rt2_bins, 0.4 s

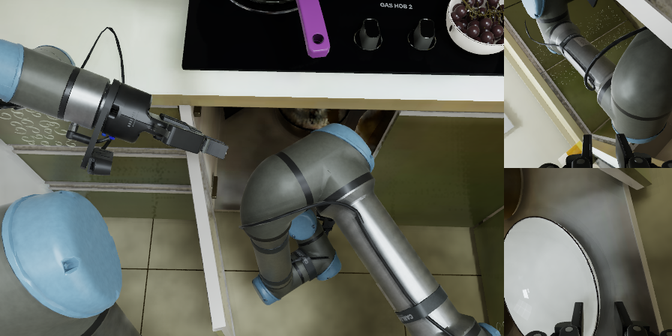R 574 -177 -644, 53 -15 -83, -80 23 -55, 30. L 377 31 64, -16 -89 -42, 58 27 -77, 24. Camera 61 -30 694, 41 1 -91, 3 -100 0

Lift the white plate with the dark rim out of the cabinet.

0 131 128 124 128 128 128 167 126 118 135 164 93 91 187
